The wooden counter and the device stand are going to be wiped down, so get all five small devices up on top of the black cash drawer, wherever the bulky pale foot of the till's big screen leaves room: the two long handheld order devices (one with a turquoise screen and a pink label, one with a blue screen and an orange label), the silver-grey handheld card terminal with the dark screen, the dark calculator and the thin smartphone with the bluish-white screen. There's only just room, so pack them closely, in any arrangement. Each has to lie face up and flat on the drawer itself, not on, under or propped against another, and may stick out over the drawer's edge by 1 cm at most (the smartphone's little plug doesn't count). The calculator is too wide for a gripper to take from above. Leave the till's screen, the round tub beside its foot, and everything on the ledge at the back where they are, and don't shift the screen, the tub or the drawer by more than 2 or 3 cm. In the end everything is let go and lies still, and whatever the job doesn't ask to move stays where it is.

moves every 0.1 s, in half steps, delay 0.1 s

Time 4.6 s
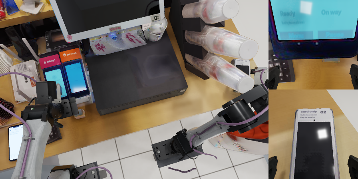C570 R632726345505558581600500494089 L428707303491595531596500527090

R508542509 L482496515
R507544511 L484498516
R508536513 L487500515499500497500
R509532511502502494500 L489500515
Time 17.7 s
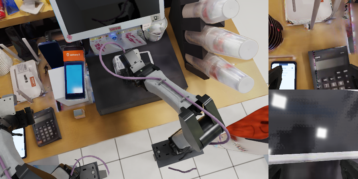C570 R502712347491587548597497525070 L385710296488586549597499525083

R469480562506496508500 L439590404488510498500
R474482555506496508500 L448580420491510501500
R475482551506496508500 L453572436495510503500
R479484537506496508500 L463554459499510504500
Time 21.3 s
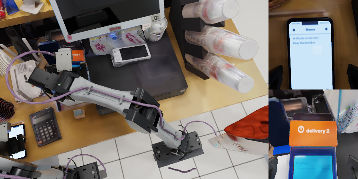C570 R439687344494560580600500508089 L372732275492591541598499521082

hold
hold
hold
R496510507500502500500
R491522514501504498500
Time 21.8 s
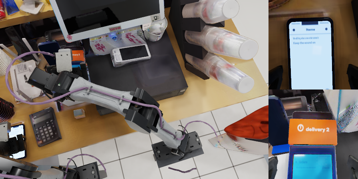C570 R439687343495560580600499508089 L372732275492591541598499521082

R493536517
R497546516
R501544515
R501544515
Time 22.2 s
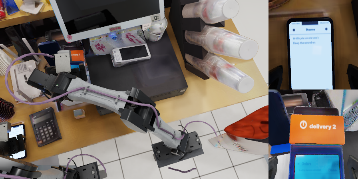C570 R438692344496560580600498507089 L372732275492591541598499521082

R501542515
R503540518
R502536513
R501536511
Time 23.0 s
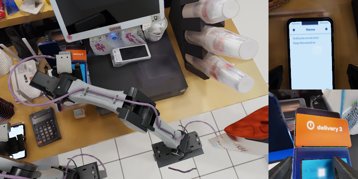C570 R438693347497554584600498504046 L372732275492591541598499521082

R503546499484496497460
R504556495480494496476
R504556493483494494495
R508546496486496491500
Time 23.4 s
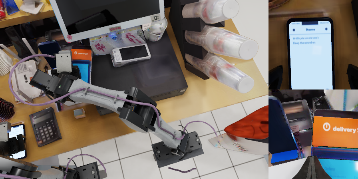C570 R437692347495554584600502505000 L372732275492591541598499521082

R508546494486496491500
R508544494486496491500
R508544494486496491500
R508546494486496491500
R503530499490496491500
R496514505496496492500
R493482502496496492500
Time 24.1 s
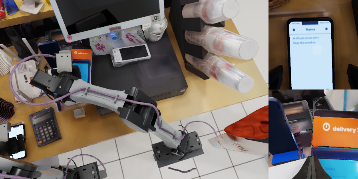C570 R437692348495553584600503505000 L372732275492591541598499521082

R489452501498496493500
R490440484496496494500
R497430465497494497500
R505430426494490498500
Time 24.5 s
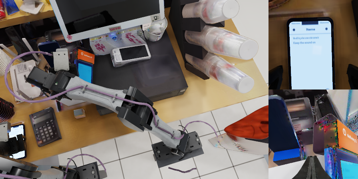C570 R435691347495558581600499506000 L372732275492591541598499521082

R507440393491488501500
R522432373490484505500
R541414373488482511500
R577404411489486513500
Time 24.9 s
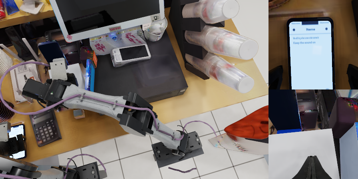C570 R436692332493566575599494514000 L372732275492591541598499521082

R597402447489490515500
R625416490490492511500
R641428519491490510500
R648440542494490506500
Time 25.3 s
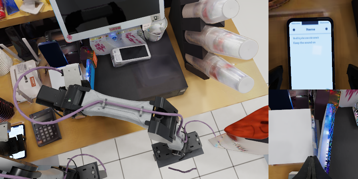C570 R453685323489573567598497520000 L372732275492591541598499521082

R643442551497486510500
R633448551501484511500
R629456550505482510500
R625462549510480509500
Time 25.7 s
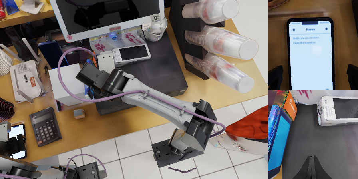C570 R481683332490579561598498518000 L372732275492591541598499521082

R623464548514480509500
R617466547518480510500
R611468547522480509500
R609472548527480509500
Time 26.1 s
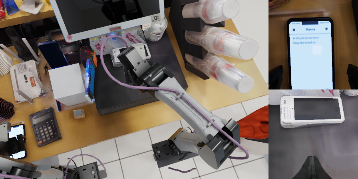C570 R506685339489581558598501518000 L372732275492591541598499521082

R609476552530480505500
R604482561536478505500
R601484571539478502500
R574486577542474501500
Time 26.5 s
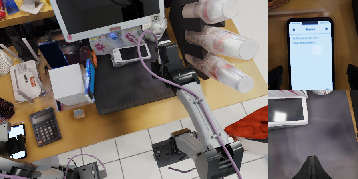C570 R530692346488579560599503515000 L372732275492591541598499521082

R551482584544474500500
R523478579542474499500
R509474570539478498500
R497456554535482497500
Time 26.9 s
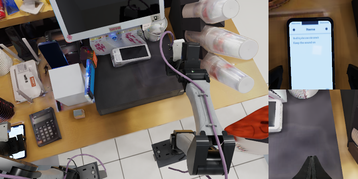C570 R541699354483575564598505520000 L372732275492591541598499521082

R495446541531488495500
R495446530527490494500
R497450522525494495500
R498452520523494495500
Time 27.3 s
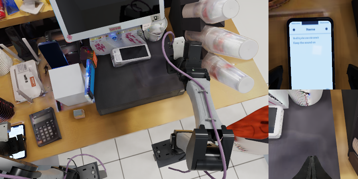C570 R541699357479571567597505525000 L372732275492591541598499521082

R500454519521496494500
R499460515518496495500
R501464511514498496500
R499472508511500497500
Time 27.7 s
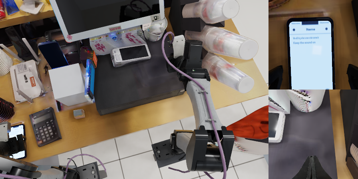C570 R541696359479568571596502527000 L372732275492591541598499521082

R500482506
R501490504
R503494503
R501496503
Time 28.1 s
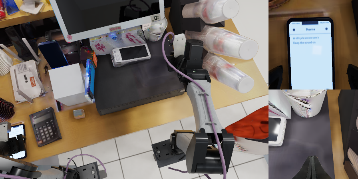C570 R541694359479565573596500528000 L372732275492591541598499521082

R502496501
hold
hold
hold
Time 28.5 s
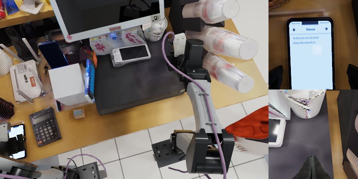C570 R541693360480565573596499527000 L372732275492591541598499521082

hold
hold
R498482487497498501500 L490508499500498500507
R497460476 L484514497500496500507
R500420454497494503514 L484522497500498500505
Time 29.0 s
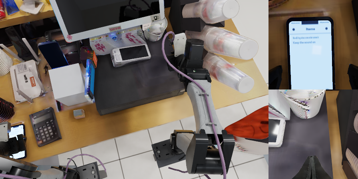C570 R541691359480565574596499527000 L372733274492591541598498522086

R504394436496492505509 L485522499
R508378418494492504540 L487520502
R508380406490490505533 L491522503
R504390396485488506540 L497522501
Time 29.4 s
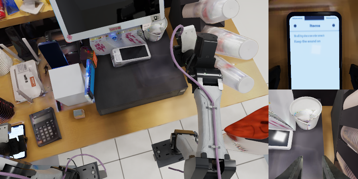C570 R544668353480558579596497527033 L371737274493591541597498523089

R503400394483488507536 L500522500
R498406390483490507536 L497512501
R492408388485490508519 L500512500
R487426399485490508506 L504510499
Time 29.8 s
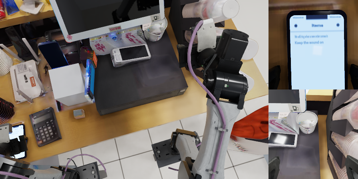C570 R547641339480554582596495526086 L370739274491591541597500523089

R484444413484490510500 L507510498
R481474435482490511500 L507510498
R483494456482490511500 L507510498
R484520478480490510500 L507510498
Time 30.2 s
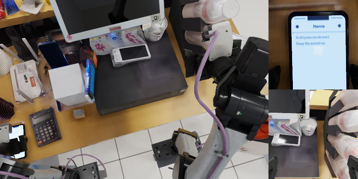C570 R547624324481550584596493526089 L369739274490590541597500522089

R489528490482492511500 L507510498
R490528499484492510500 L507510498
R494522504489494509500 L507510498
R496518507491494508500 L507510498
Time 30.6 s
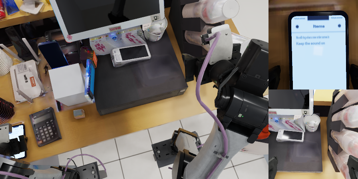C570 R546625322479554582596496527089 L369739274490590541597500522089

R496518507492494506500 L507510498
R496516507492494506500 L507510498
R498514506494496504500 L507510498
R499510504 L507510498
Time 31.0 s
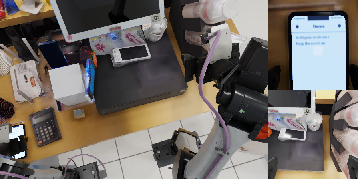C570 R545626322476555580595498530089 L369739275490590542597500523089

R498504499 L507510498
L507510498
L507510498
L507510498
L507508498
L506506500
L506506500499500497460
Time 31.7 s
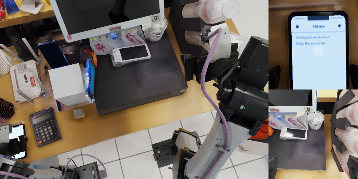C570 R545627323475556579595500530089 L369739275490590542597500523089

L506506500499500497460
L507506498497500497460
L507506498497500497460
L509506499497500497460
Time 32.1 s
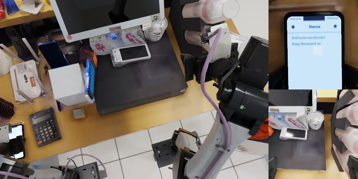C570 R545627323475556579595500530089 L369739275490590542597500523072

L507506498
L505506497
L505504497
L505504497
L505504497
L503504497
L503504497
L503504497
L508494494
L511484493
L513476492
L516468490
L515468492
L509470497
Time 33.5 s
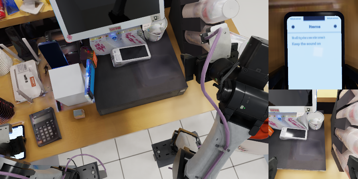C570 R545627323475556579595500530089 L371738274491591540597499524072

L501472503
L499472504
L499472504
L496474505504502506490
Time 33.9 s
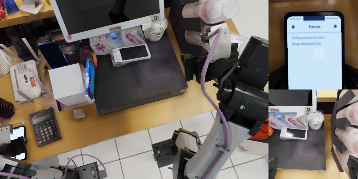C570 R545627323475556579595500530089 L372738273493592539597497524072

L489478509506502506490
L487486508504502506490
L489492509504502506490
L489492509505500504490
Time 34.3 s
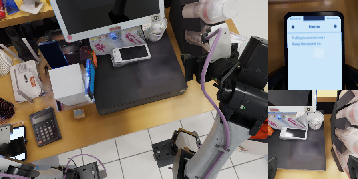C570 R545627323475556579595500530089 L373736272493592539597498523072

L489492509505500504490
L489492507
L491492508
L492494506
L495496503
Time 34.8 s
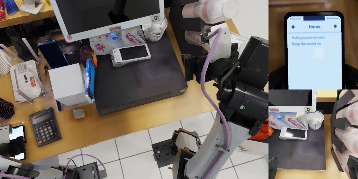C570 R546627323475556579595500530089 L373735273492591540597498523072

L496498501
hold
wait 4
L507480498
L514460496
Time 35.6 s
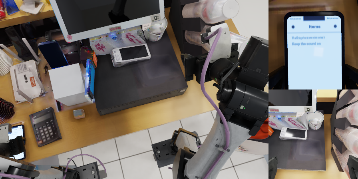C570 R546627323475556579595500530089 L372735274492591541597499523072

L527434496
L541420497
L558424504494500492490
L572432513492500487490
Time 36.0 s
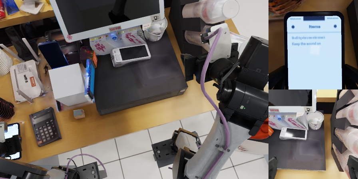C570 R546627323475556579595500530089 L373723274486590542597504523072

L568456516490498484490
L558474508488496484490
L546484500488494486490
L541484503487494489490
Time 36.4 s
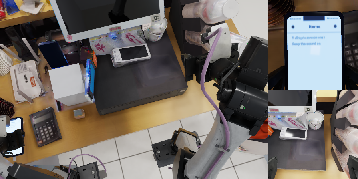C570 R546627323475556579595500530089 L381714278490590543598501521072

L551464517488494492490
L564448529487494494490
L581432543487494494490
L592426547485490493490
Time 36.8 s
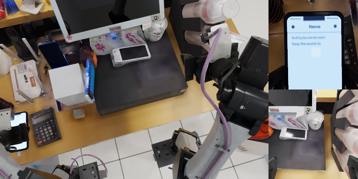C570 R546627323475556579595500530089 L389706283493591542598499519072

L598432547484488491490
L600438543482484490490
L601448539482482492490
L603452540481482494490
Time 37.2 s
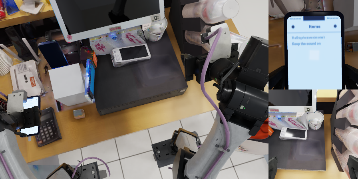C570 R546627323475556579595500530089 L405692296497591541599497514072

L602460542482480498490
L600468543481480500490
L597478544482478503490
L596482546484478505490
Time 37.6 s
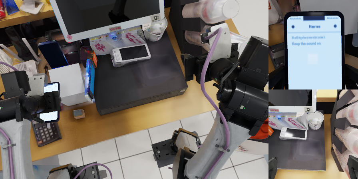C570 R546627323475556579595500530089 L426683305501593538599494512072

L598488547485478508490
L598490549488478511490
L600498547490478511490
L601504545493478515490
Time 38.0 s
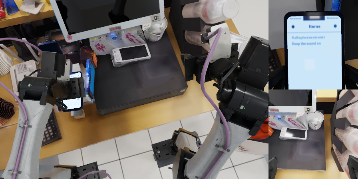C570 R546627323475556579595500530089 L448678315502594534599493512072

L603512546494478517490
L603516546496478518490
L603526546498478518490
L602532543500480519490
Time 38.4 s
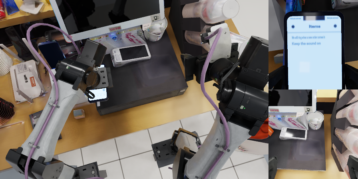C570 R546627323475556579595500530089 L470678322501595532599494514072

L603540540502480520490
L603546540504482520490
L601556539506482519490
L596564540508482520490
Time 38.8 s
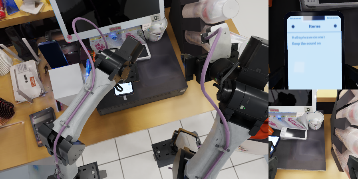C570 R546627323475556579595500530089 L492683329499595532598495517072

L591578538511482518490
L588586539513484519490
L574592539513486517490
L564590542516486516490
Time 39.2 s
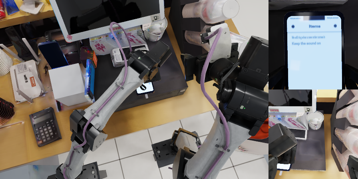C570 R546627323475556579595500530089 L511694334496594533598497520072

L539576536514488515490
L522558535515488513490
L507534525515490513490
L496518520515492513490
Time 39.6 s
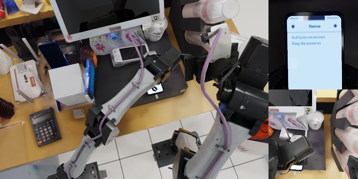C570 R546627323475556579595500530089 L520705337495594534597497523072

L491512514512494514490
L490512511510496516490
L489514507510496516490
L487514506509496518490
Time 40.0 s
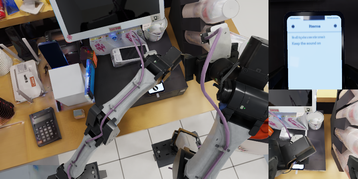C570 R546627323475556579595500530089 L520705339495593536597495524072

L488516505507496517490
L486518504504496514490
L485514506503496511490
L488502505502498507490
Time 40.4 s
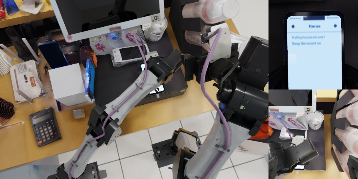C570 R546627323475556579595500530089 L520707339490592539597500525072

L491496501
L496496501
hold
hold
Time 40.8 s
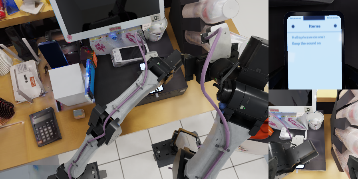C570 R546627323475556579595500530089 L519707340488591540597501526072

hold
hold
hold
hold
